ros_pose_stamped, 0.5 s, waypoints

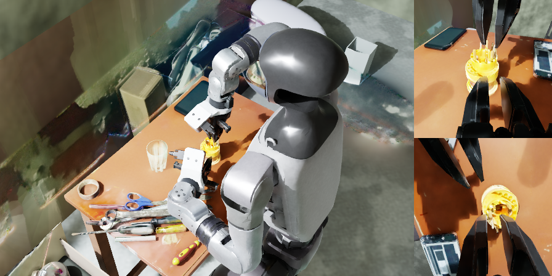R 228 -60 96, 3 17 -99, 98 -18 0, 13. L 212 -14 69, 27 -94 -22, -96 -27 0, 12. Camera -278 606 1049, 41 -52 -75, -79 -61 -1
right_pose: {position: {x: 0.2276, y: -0.0601, z: 0.0957}, orientation: {x: -0.764, y: -0.640, z: -0.066, w: 0.053}}
right_gripper: {position: 0.0127}
left_pose: {position: {x: 0.2122, y: -0.0144, z: 0.0686}, orientation: {x: 0.623, y: -0.470, z: 0.498, w: 0.377}}
left_gripper: {position: 0.0116}

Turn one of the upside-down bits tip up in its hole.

right_pose: {position: {x: 0.2260, y: -0.0620, z: 0.0833}, orientation: {x: -0.765, y: -0.639, z: -0.061, w: 0.053}}
right_gripper: {position: 0.0116}
left_pose: {position: {x: 0.2120, y: -0.0143, z: 0.0685}, orientation: {x: 0.624, y: -0.470, z: 0.498, w: 0.377}}
left_gripper: {position: 0.0115}
